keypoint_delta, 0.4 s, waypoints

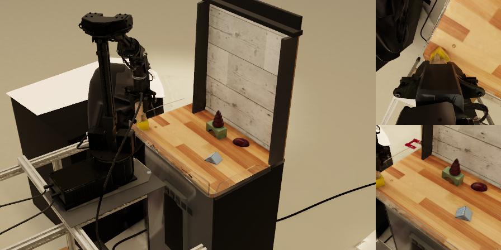R -135 701 1231, 0 100 3, 91 1 -42, 28. Camera 775, 0 53 85, 100 0 0

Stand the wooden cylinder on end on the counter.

R517486480523500481473500505
